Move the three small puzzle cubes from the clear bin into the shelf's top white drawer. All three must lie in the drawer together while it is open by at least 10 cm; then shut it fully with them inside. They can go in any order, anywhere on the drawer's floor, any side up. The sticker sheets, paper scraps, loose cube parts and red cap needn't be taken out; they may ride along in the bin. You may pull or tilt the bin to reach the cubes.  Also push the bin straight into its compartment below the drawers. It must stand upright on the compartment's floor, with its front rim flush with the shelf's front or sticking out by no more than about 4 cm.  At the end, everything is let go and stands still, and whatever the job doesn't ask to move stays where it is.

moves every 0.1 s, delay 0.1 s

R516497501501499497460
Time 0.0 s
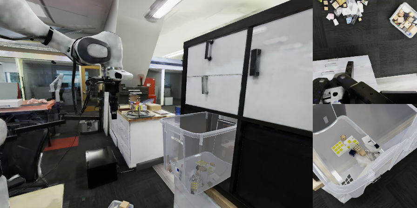C509 R453542400497600508463492593088e371458310

R531493502502499495460
R555489504503498491463
R573485504503497488473
R585484505503496487483
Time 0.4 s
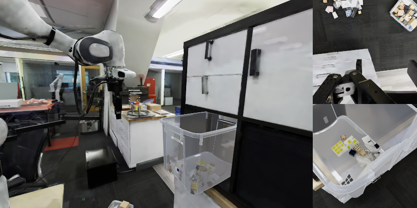C509 R463540401505599511463491592057e374458312

R589484507503495486492
R591485508502495486500
R592487509502495486500
R592490509502495485500
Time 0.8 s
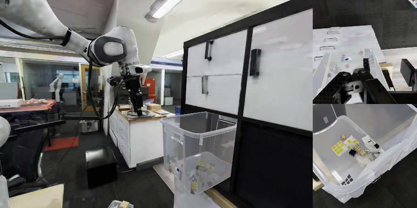C509 R488536402519597516459493591048e383456317

R592492509502495485500
R587497508501495486500
R582500508501495487500
R572503507501496489500
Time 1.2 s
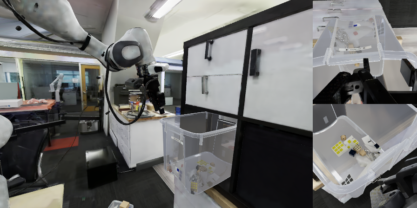C509 R512535404532593520456496590048e394455323

R564505506501496490500
R553505505500496491500
R545504504500497492500
R531501503499497494500
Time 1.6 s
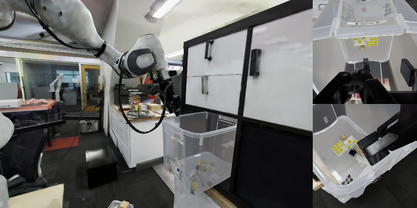C509 R527538406538590522454498589048e404456327

R520498502499498496500
R513495501499498497500
R509494500499498497500
R508494499499498497500
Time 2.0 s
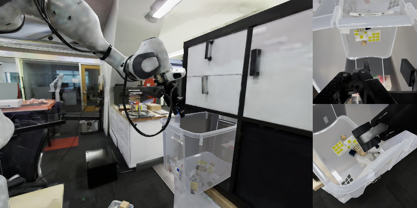C509 R530538406540589523454498589048e407456329

R508495499499498497500
R507496498
R505498499
R503500499
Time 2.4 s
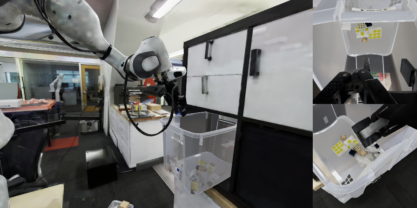C509 R532537406541588523453500588048e407456329

hold
hold
hold
hold
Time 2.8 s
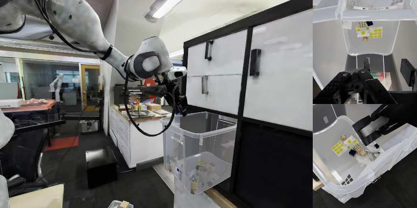C509 R532537406542588523452500588048e408457329

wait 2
R501511499
R502522499
R504534498
R505541497
R500540495
R494535493
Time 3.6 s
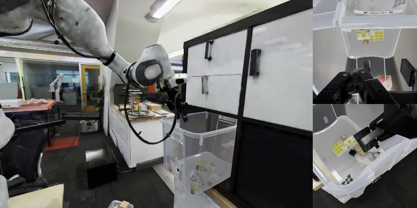C509 R534547406542588523452500588048e412457331

R483528489499500501500
R473523484
R467521481499501501500
R463520479
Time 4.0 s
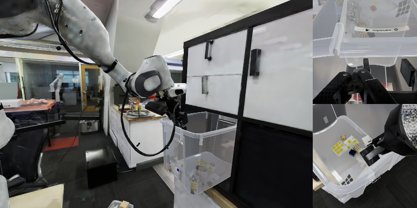C509 R531556404540589522452500588048e413458331

R460520478
R459520478
R463517480
R466514482
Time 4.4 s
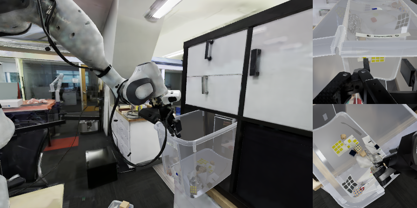C509 R524564399540589522451501587048e410457330

R474507487
R480501491
R485497494
R488496495
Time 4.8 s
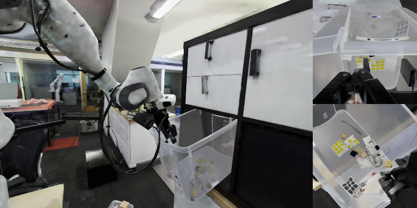C509 R520566397540589522451501587048e408456329

R489496496
R489497496
R490498497
R491499497
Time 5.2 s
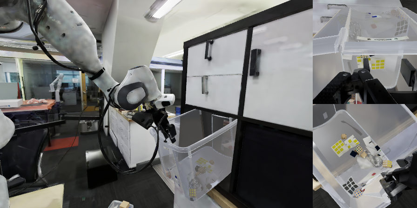C509 R519565397541589522452501588048e406456328

R493500498
R496501499
hold
hold
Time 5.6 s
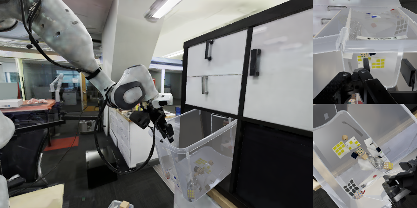C509 R517565396541589522453500588048e404456327

R501501501
R501501501
R501501501
R501501501
R501501501
R501501501
R501501501
R501501501
R501501501
R501501501
R501501501
R501501501
R502501501
R502485501
R503468502501499499500
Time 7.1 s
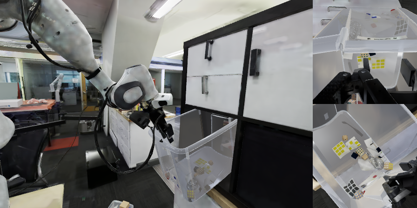C509 R517565396540589521453500588048e403456327

R507442503502499497500
R509421503503500495500
R512407504504499493500
R513401505505499492500
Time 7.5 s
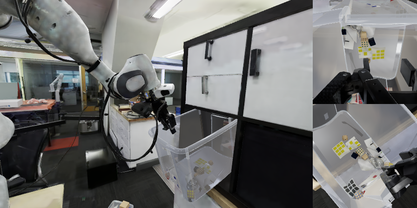C509 R520548398543588521453501589048e399455325

R517402507506499492500
R520405509506498491500
R525408511507498491500
R528410513507497491500
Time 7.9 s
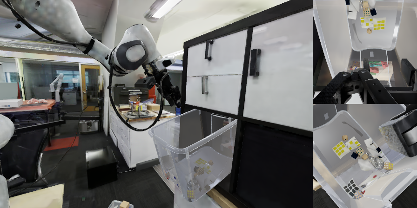C509 R526519400552582525455501589048e394455322

R531411514507497490500
R533411515506497490500
R535414517506497490500
R537416518506497490500
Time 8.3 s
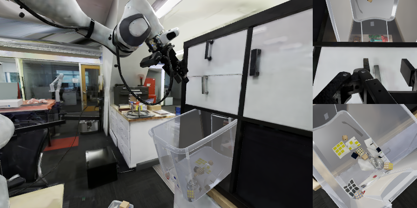C509 R534493404560574530455500589048e395455322

R537424518505497491500
R537430517504497491500
R534439515504497492500
R531446513503497493500
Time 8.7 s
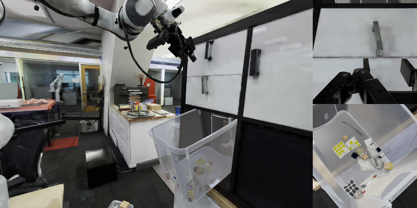C509 R542471408566567534455499589048e400455325

R526457510502497494500
R523464508501497495500
R517475505500497496500
R512484503500497497500
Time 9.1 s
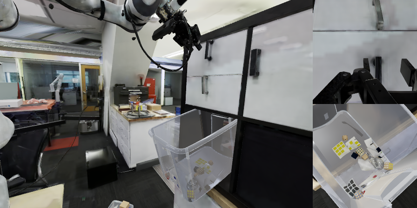C509 R547461410569563536455499589048e405456327

R509490501500497497500
R507493500499497498500
R506494500499497498500
R505494500499497498500
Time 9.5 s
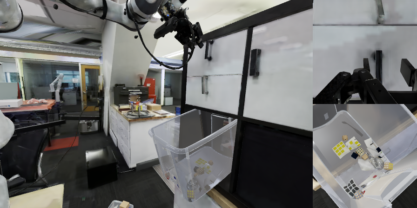C509 R548460411569563536454499589048e407456328

R504495500
R502497501
R501498501
hold
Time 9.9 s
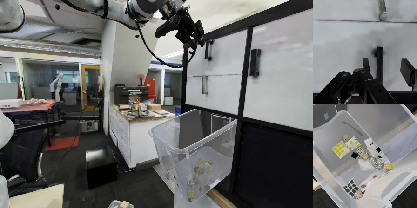C509 R549459411569562537452501588048e407456328

hold
hold
hold
hold
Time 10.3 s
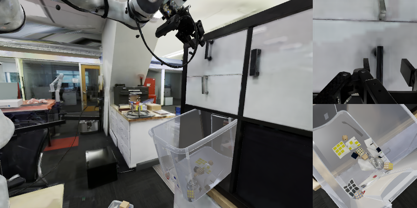C509 R549459411569562537452500588048e409457329

R508502505
R516504509
R525506515
R532507518
R532507519
R530505518
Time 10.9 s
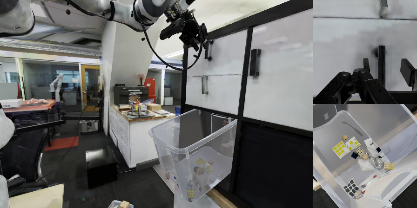C509 R556461414568562538452500588048e414458331

R524502515
R518499511
R511497507
R506497505
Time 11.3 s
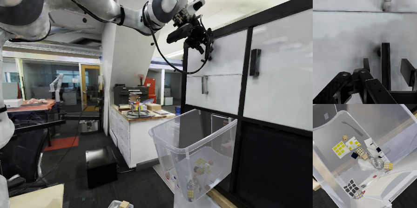C509 R562463418568562539452499588048e420460334

R503497503499501499460
R501498502499501499460
R500499502498501499460
R500500502498501499465
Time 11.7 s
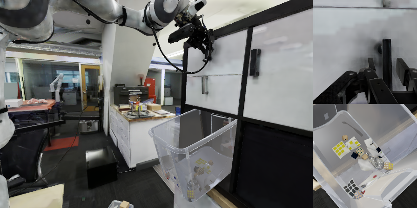C509 R563462418569561539452499587026e422461335

R500500501498501499474
R500500501499501500483
R493500497499501500487
R485500493499501500487
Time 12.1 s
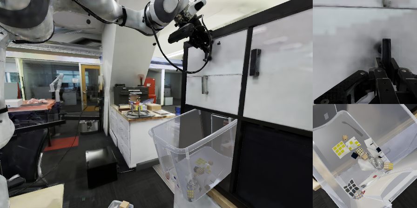C509 R563462418569561538451500587013e421461335

R471500485499501500487
R456500477
R440500468
R429500462
R422500458
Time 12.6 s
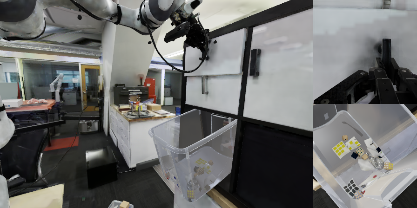C509 R556462414569562537452500588014e413458331

R418500457
R417500456
R417499456
R418499457
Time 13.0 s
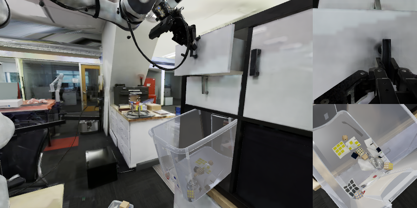C509 R538462405568564536453501588014e396455323

R419499457502499498490
R423499460502499498490
R427499462502499498490
R436499466502498498490
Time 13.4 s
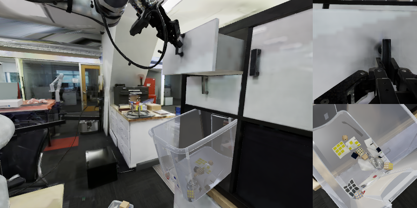C509 R521462395569564535454500589014e379456315

R444499471502498498490
R454499476502498498490
R462499481502498498490
R469499485502498498490
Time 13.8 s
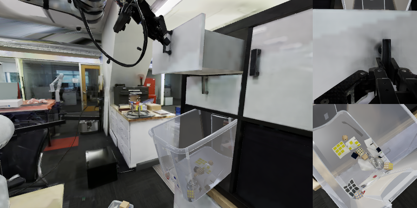C509 R510462389569563535454500589014e368459309

R474499487502498498490
R479499490502498498490
R481499491501498498490
R484499493501498498535
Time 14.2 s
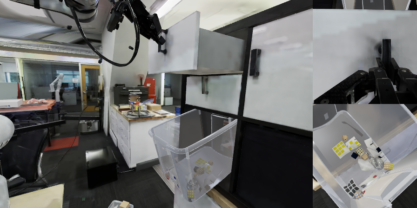C509 R506462388569563535454500589014e364461307

R486499494501498498535
R487499494501498498534
R489503495501498499525
R491507496501498500516
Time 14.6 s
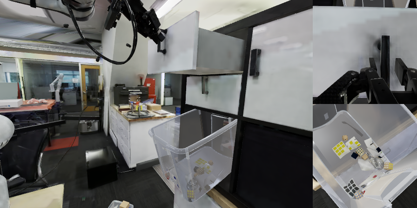C509 R504460387570562536454501589041e363462306

R493507497501498500507
R496505497
R499502499
hold
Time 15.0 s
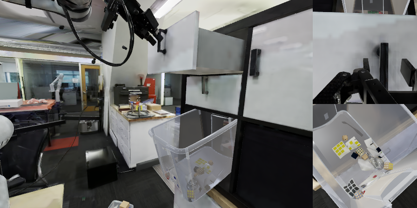C509 R502462385569562536453501588049e361463305

R502498502
R502498502
R502498502
R502499502
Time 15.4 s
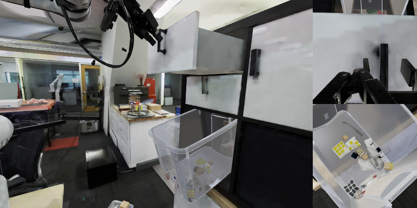C509 R502462386569561537452501588049e361463304

R502499501
R502500501
hold
hold
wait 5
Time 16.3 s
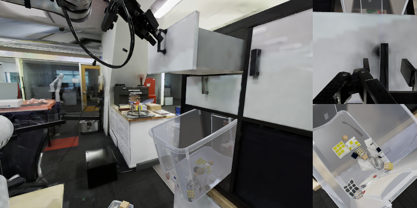C509 R503462386569561538452500588049e361463304

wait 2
R488502494500500500512
R476506488500500500512
R468527486500500500509
R461549485
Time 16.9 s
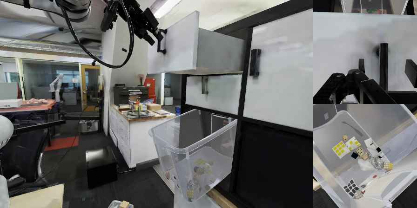C509 R501463385570561538452500588061e359465303

R472574493500499501500
R485589502
R501597511500499501500
R512598517499499501500
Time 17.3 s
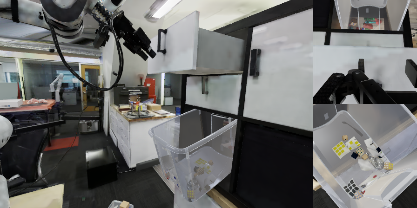C509 R496484385568562539450500587061e355467301

R520594522499498502500
R526591526499498502500
R531589529499498504500
R535588530498498504500
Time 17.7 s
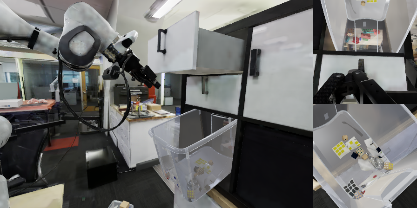C509 R503512391566563539449501586061e365462306

R538587532497498506500
R540587533496498506500
R542586534495498508500
R546584534494498509500
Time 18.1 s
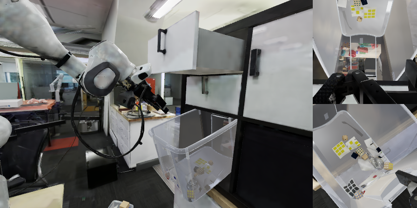C509 R512538400561569539447500585061e386456318

R549583533492498512500
R551582532491499513500
R549579529489501517500
R545577525487503522500
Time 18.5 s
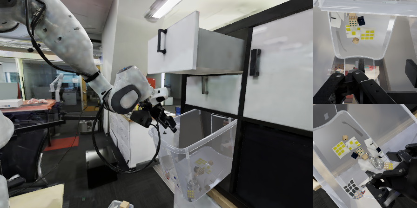C509 R523563408551580533445501583061e410458331

R537563519486505524500
R531548515486505523500
R525535511487506523500
R521528508487506522500
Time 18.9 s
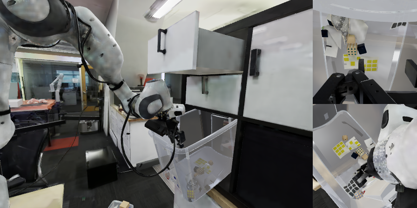C509 R532581412531593519446500584061e429466339

R517522506488507520500
R514518505490507519500
R511515505492507516500
R508511504493506513500
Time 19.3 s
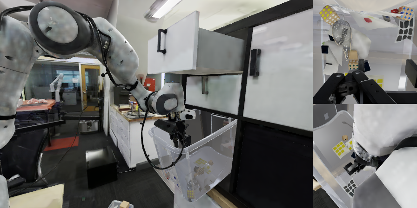C509 R535588412513599508449500586061e439473344

R505506504495505509500
R503502503497505505500
R500498502498504503500
R498496500499504503500
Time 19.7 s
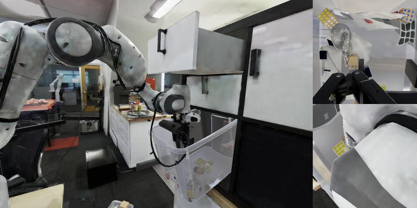C509 R538591413508600505449500586061e443477346

R497495499499504502500
R497495498499504502500
R498496498499504502500
R498497498499503501500
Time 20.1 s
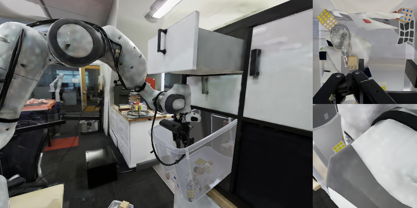C509 R537590413506600504451500587061e444477346

R499498498
hold
hold
hold
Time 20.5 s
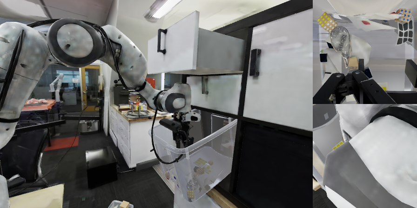C509 R537589413506600504453500588061e444477346

hold
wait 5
R499513502502498505483
R499526505505498509483
R498546511510498517486
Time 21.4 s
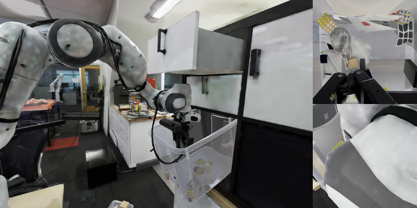C509 R536591413503600504453498588048e446479346

R498561517514499523500
R496566519513502525500
R494565520512504524500
R493554521508506521500
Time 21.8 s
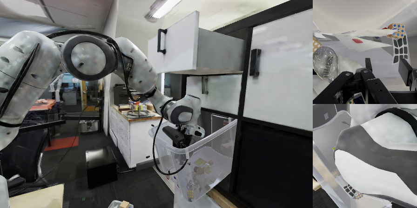C509 R531607414481597513459480589043e454488345

R491542521505506519500
R494527520503505514500
R496518518502506511500
R500510515501505507500
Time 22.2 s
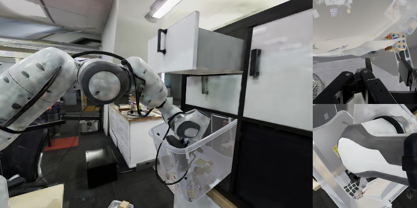C509 R528618417466593516467472590043e461499346

R501506512501503505500
R502504511501502503500
R502504510502502502500
R502504509
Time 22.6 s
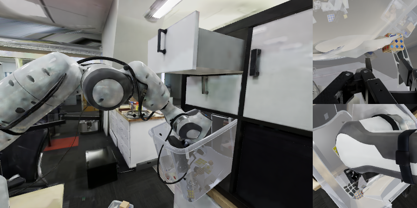C509 R528618417464592516469472591043e463502347

R501505509
R501505507
R501504505
R502502502
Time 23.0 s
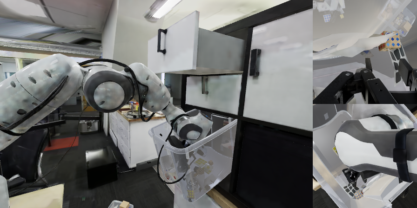C509 R528619420463591519471469591043e463503347

R502501499
R502499498
R501499498
hold
